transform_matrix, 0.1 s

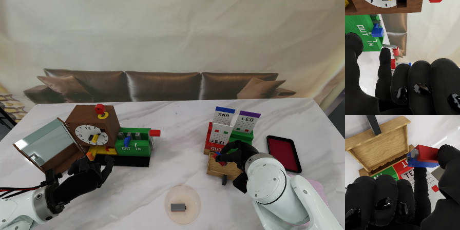R 466 -170 128, 35 81 -47, -68 57 47, 23, tips -4 -141 184, 4 -170 177, -8 -135 90, 7 -131 85, 13 -128 73. L 451 224 135, 86 2 -51, 28 -86 42, 34, tips -29 137 182, -25 177 175, -19 137 89, -7 134 77, 6 123 69. Camera 169 -13 617, 71 0 -70, -1 -100 -1
right matrix: -0.646 -0.676 0.354 0.466 -0.151 0.568 0.809 -0.170 -0.748 0.469 -0.469 0.128; gripper: 0.023; thumb: -0.004 -0.141 0.184; index: 0.004 -0.170 0.177; middle: -0.008 -0.135 0.090; ring: 0.007 -0.131 0.085; little: 0.013 -0.128 0.073
left matrix: 0.431 0.276 0.859 0.451 0.506 -0.862 0.023 0.224 0.748 0.425 -0.511 0.135; gripper: 0.034; thumb: -0.029 0.137 0.182; index: -0.025 0.177 0.175; middle: -0.019 0.137 0.089; ring: -0.007 0.134 0.077; little: 0.006 0.123 0.069

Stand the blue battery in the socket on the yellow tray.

right matrix: -0.692 -0.685 0.226 0.456 -0.027 0.338 0.941 -0.144 -0.721 0.645 -0.252 0.170; gripper: 0.015; thumb: -0.004 -0.140 0.184
left matrix: 0.425 0.099 0.900 0.426 0.482 -0.866 -0.133 0.171 0.766 0.490 -0.416 0.177; gripper: 0.039; thumb: -0.030 0.136 0.183; index: -0.026 0.178 0.175
